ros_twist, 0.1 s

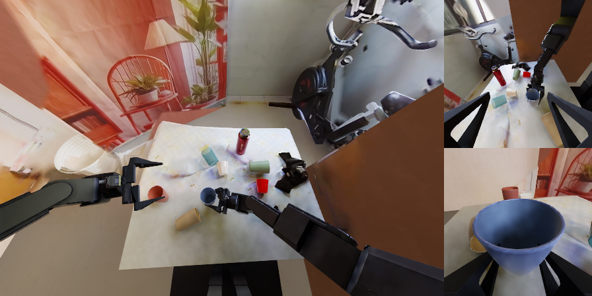R 343 85 65, 20 95 -24, 98 -21 -2, 58. L 347 215 336, 24 -94 -25, -96 -19 -22, 99. Base. Camera 217 24 760, 50 0 -87, 0 -100 0

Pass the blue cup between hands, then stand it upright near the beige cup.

right_twist: {linear: {x: 0.012, y: -0.009, z: -0.025}, angular: {x: 0.00, y: 0.00, z: 0.00}}
right_gripper: {position: 0.018}
left_twist: {linear: {x: -0.004, y: 0.001, z: -0.002}, angular: {x: 0.00, y: 0.00, z: 0.00}}
left_gripper: {position: 0.100}
cmd_vel: {linear: {x: 0.000, y: 0.000}, angular: {z: 0.00}}
